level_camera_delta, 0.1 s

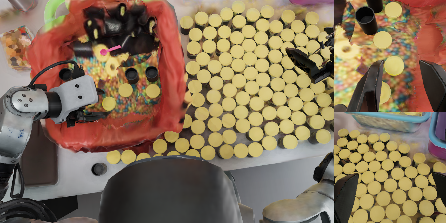R 267 536 213, -39 61 69, 89 6 45, 82. L -136 618 111, 65 74 16, 26 -3 -97, 41. Camera 702, 0 99 15, 100 0 0

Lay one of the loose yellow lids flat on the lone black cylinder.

R500500500 L497521505499502505500
